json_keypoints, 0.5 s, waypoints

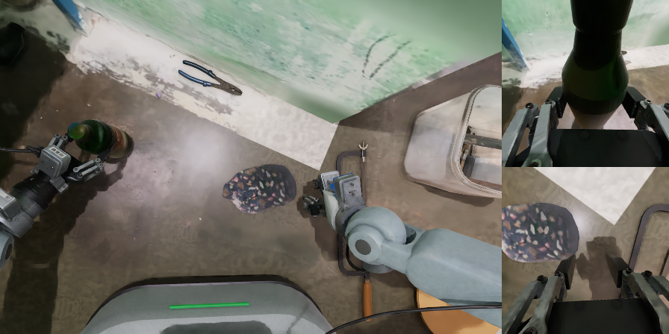R 255 -263 67, 18 5 -98, 24 -97 -1, 48. L 392 235 154, 71 -51 -48, -57 -82 1, 66. Camera 302 -2 880, 3 -12 -99, 0 -99 12
{"right": {"points": [233.3, -269.1, 184.8, 246.6, -230.3, 67.1, 262.7, -296.1, 66.7]}, "left": {"points": [306.6, 296.0, 211.7, 367.7, 200.1, 154.4, 416.9, 270.1, 153.5]}}

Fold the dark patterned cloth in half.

{"right": {"points": [254.2, -253.7, 185.8, 269.8, -218.5, 68.2, 285.4, -276.6, 68.3]}, "left": {"points": [315.3, 299.3, 220.6, 390.1, 220.0, 165.8, 415.6, 256.5, 165.8]}}
